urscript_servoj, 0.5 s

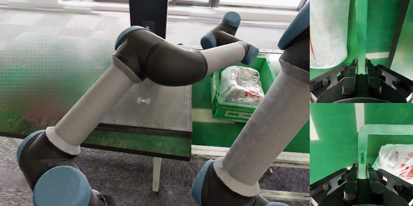R joints -214 -65 107 -141 -84 146, 594 -457 63, 18 0 -98, -1 100 0, 15. L joints -218 -29 43 -115 -81 142, 810 -175 63, 25 0 -97, 0 100 0, 16. Camera -126 18 702, 67 10 -73, 16 -99 2
servoj([-3.7373, -1.1281, 1.8657, -2.4619, -1.4704, 2.5494]) # right
rq_move(209) # right
servoj([-3.8078, -0.5076, 0.7520, -2.0147, -1.4203, 2.4864]) # left
rq_move(207) # left

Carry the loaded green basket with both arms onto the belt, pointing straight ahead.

servoj([-3.7335, -1.0563, 1.8987, -2.5589, -1.4706, 2.5539]) # right
rq_move(104) # right
servoj([-3.8077, -0.4659, 0.7831, -2.0804, -1.4192, 2.4886]) # left
rq_move(106) # left
